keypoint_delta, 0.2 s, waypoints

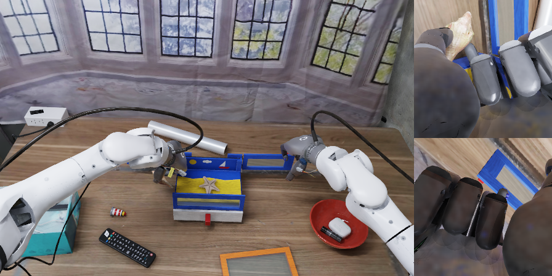R 266 767 684, 9 98 17, -2 17 -98, 55, tips -55 -128 238, -51 -197 238, -17 -140 136, 2 -141 135, 18 -144 125. L -115 815 686, -57 76 30, 63 17 76, 19, tips -57 150 226, -57 180 226, -28 144 137, -6 148 132, 11 152 128. Camera 918, 2 69 72, 100 -3 0

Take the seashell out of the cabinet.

R500500500500499504500501496t500500500i500501500 L480503505490497488504500499t500499500i500500500m500500500l500500500
